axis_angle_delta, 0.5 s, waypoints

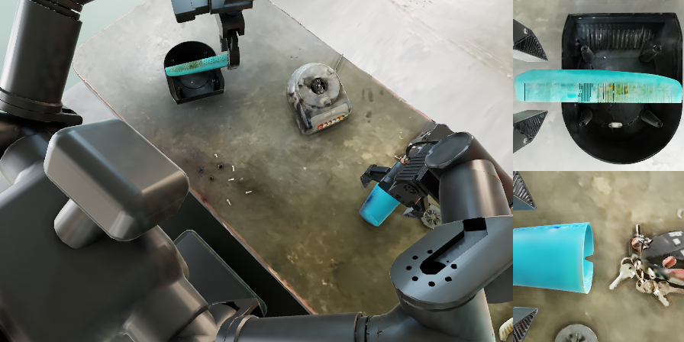R 489 -285 29, 9 0 -100, 7 -100 1, 103. L 491 264 72, -7 4 -100, 48 87 0, 59. Camera 94 -235 845, 26 26 -93, 70 -71 0

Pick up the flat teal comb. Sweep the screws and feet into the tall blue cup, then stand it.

right position: -0.1 0.1 -0.6; rotation: 0.95 0.11 0.29 0.4
left position: 0.0 0.0 -0.1; gripper: 5.8
